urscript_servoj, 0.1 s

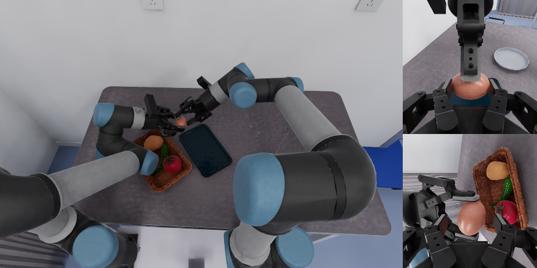R joints -178 -83 105 -89 -38 -28, 437 46 268, -27 78 -57, 19 -54 -82, 68. L joints -208 -90 136 -184 -125 27, 431 65 256, 28 -79 -55, -94 -33 0, 53. Camera -86 -33 967, 55 1 -84, 0 -100 -2
servoj([-3.0999, -1.4415, 1.8291, -1.5599, -0.6662, -0.4876]) # right
rq_move(51) # right
servoj([-3.6268, -1.5767, 2.3687, -3.2059, -2.1779, 0.4736]) # left
rq_move(97) # left

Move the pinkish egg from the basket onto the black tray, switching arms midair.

servoj([-3.6365, -1.5806, 2.3611, -3.1961, -2.1721, 0.4670]) # left
rq_move(218) # left
